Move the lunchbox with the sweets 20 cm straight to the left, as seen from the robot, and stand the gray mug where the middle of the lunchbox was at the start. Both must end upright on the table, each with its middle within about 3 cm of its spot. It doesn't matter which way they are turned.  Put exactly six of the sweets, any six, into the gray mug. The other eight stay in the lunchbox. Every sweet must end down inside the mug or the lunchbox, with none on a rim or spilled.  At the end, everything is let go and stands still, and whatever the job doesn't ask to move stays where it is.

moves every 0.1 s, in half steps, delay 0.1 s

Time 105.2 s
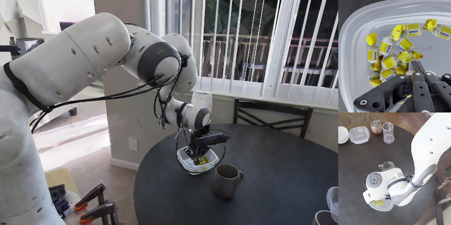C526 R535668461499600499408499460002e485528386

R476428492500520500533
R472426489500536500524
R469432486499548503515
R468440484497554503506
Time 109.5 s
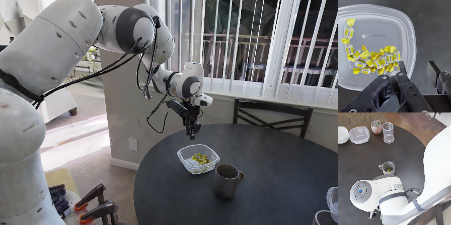C526 R528643479501600500458501591037e468516397

R495500498
R495500498
R495500498
R497500497
hold
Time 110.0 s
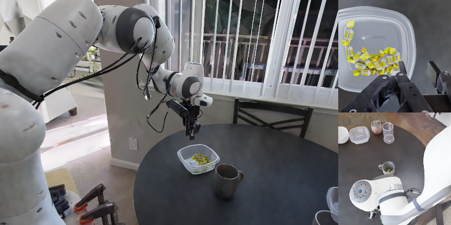C526 R528643479500600500459500591037e468516397

hold
R500526500
R500546500
R503560501
R504550505
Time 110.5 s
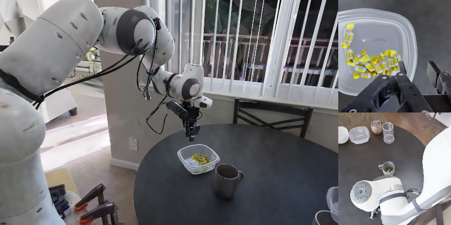C526 R527646478499600498459501591037e468518398

R508544510
R511536513
R511532513505502496500
R511530513
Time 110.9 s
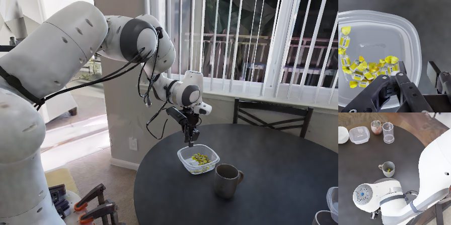C526 R527653478498600498459501591037e469522399

R511528511
R508524510
R508522510
R508522510
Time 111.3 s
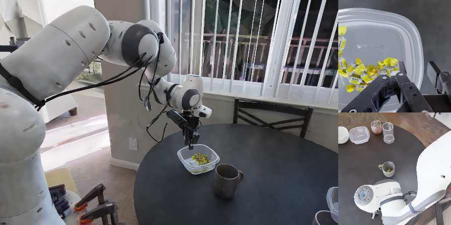C526 R527656478498600498460501592037e470525400

R508518510
R508514510
R508508510
R508504510
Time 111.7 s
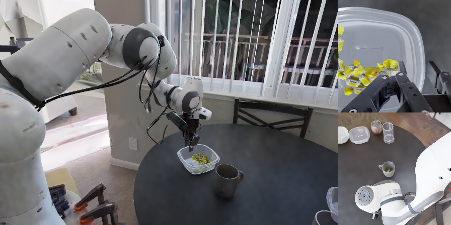C526 R527659478498600498460501592037e470527400

R507502508
R507502508
R505504507
R505504507
R505504507
R505504507
R505502507
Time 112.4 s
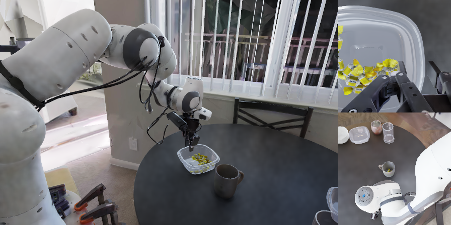C526 R528659479499600498460501592037e470527400

R504502505
R503502503
hold
hold
